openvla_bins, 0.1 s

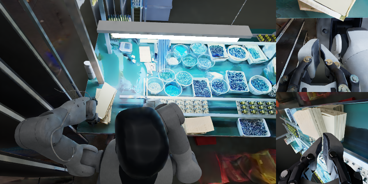R 259 219 1110, 71 51 48, -63 17 76, 0. L -280 202 1057, -2 50 87, 100 1 1, 0. Camera 1198, 2 -50 -87

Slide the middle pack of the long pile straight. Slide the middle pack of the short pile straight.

128 129 129 128 128 128 0 128 129 129 127 128 128 0
